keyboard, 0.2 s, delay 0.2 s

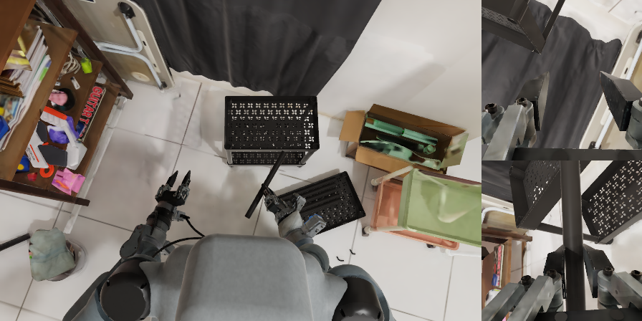R 79 1107 157, -36 56 75, 64 73 -23, 17. L -183 1065 195, 26 45 85, -91 42 6, 46. Camera 1445, 0 98 22, 100 0 0

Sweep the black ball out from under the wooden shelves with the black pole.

R> a22 r11 w16 q3 j2 x17 L> x1
